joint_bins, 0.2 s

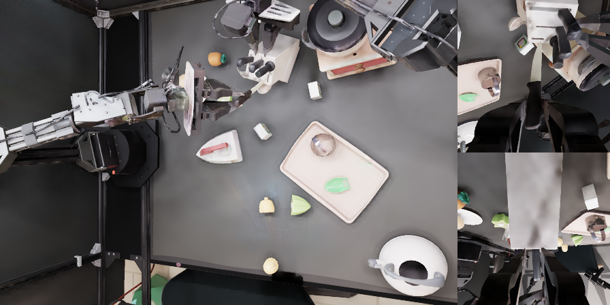R joints -39 47 -44 -138 -101 76, 215 17 145, -68 31 -66, -40 -92 -1, 19. L joints 16 -11 33 -5 24 -128, 105 46 208, 14 -70 -70, 80 -33 49, 17. Camera -5 -249 915, 0 41 -91, -1 -91 -41

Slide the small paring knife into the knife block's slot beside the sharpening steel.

128 128 128 128 128 128 84 129 129 128 126 127 130 0
